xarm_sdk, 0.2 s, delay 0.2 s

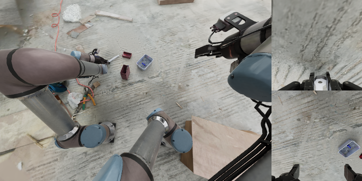R 378 -298 429, 49 -1 -87, -2 100 -2, 87. L 638 319 26, 46 -45 -77, 71 71 0, 25. Camera 79 -3 754, 34 4 -94, 5 -100 -2
right.set_servo_cartesian([378.0, -298.3, 429.1, -178.9, 29.6, -178.5])
right.set_gripper_position(847)
left.set_servo_cartesian([637.8, 319.4, 26.2, 179.9, 39.9, 135.0])
left.set_gripper_position(242)

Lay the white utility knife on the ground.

left.set_servo_cartesian([637.7, 319.4, 20.3, 179.8, 39.9, 134.9])
left.set_gripper_position(0)
